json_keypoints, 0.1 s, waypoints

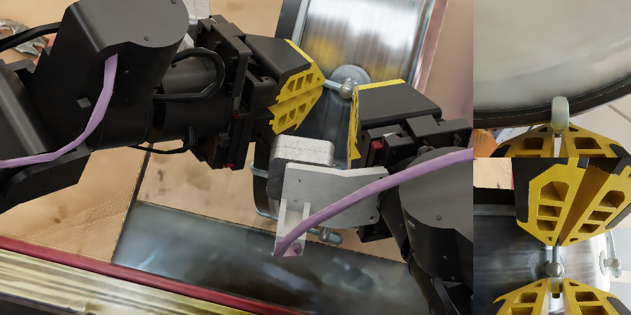R 260 -126 336, 85 40 -35, 40 -3 92, 10. L 272 -81 336, 40 -81 -43, 60 -13 79, 5. Camera -60 -81 1035, 36 6 -93, 11 -99 -2
{"right": {"points": [158.3, -174.0, 378.1, 254.1, -125.9, 322.2, 266.0, -126.9, 349.5]}, "left": {"points": [223.9, 16.3, 388.2, 279.4, -82.1, 345.8, 264.6, -79.0, 326.3]}}

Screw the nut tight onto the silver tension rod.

{"right": {"points": [164.2, -174.6, 389.7, 255.1, -125.7, 327.6, 265.4, -127.2, 344.7]}, "left": {"points": [223.9, 16.0, 388.4, 279.0, -81.4, 344.1, 267.0, -79.0, 328.3]}}
